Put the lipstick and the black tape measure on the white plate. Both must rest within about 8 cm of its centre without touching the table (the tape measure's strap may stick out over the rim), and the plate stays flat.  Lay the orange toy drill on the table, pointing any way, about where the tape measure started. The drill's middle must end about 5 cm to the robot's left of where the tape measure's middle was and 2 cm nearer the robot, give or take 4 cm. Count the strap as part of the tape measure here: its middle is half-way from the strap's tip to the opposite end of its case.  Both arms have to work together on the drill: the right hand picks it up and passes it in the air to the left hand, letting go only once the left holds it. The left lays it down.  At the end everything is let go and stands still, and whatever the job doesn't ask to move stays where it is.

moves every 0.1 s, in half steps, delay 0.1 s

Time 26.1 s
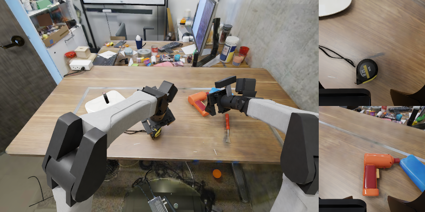C547 R563636377460556573588500548073 L499637348493588547589484543074

L497498497
L497498497
L497496499
L500494500
L500494500
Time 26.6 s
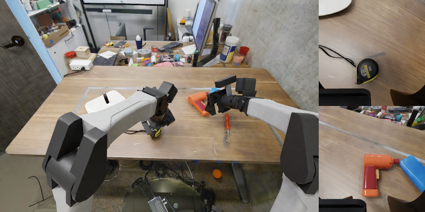C547 R563636378460556573588500548073 L498638348493588546589485543074

R496512508 L495498508503500503500
R491522516 L490502519507500508500
R483540528 L477512541517498517500
R473550531 L466524553521498526500
R477540524 L465530537512498527500
R473534519496500501500 L467552519502500527500
